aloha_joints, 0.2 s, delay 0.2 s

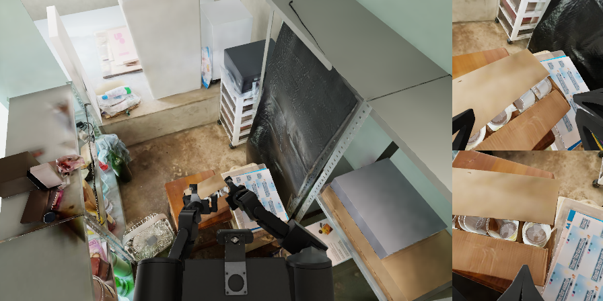R joints -24 19 50 -108 -26 -17 69, 410 -11 129, 51 38 -77, 61 -79 0, 0. L joints 0 -9 -21 121 20 22 -59, 390 95 164, 76 -34 -56, -18 -93 32, 98. Camera -110 39 1289, 55 -3 -84, -3 -100 2
[-0.002, -0.159, -0.372, 2.109, 0.352, 0.376, -1.021, 0.98, -0.426, 0.324, 0.876, -1.877, -0.449, -0.304, 1.203, 0.00]

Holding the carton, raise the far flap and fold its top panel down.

[0.007, -0.160, -0.369, 2.115, 0.344, 0.378, -1.023, 0.98, -0.432, 0.328, 0.874, -1.885, -0.452, -0.301, 1.204, 0.00]
